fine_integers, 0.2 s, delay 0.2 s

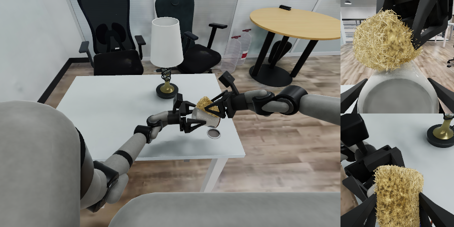R 521 -90 190, 41 74 -53, 84 -54 -11, 48. L 519 -65 137, 0 -100 9, -100 0 0, 72. Base. Camera 63 59 625, 69 0 -72, 0 -100 0
52142,-9048,18952,-21013,-10648,-10747,4771,51918,-6536,13700,11402,-11417,12491,7241,0,0,0

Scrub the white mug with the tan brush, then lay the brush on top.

52143,-11221,18112,-21160,-10510,-10680,412,51918,-6536,13700,11409,-11411,12506,3114,0,0,-6
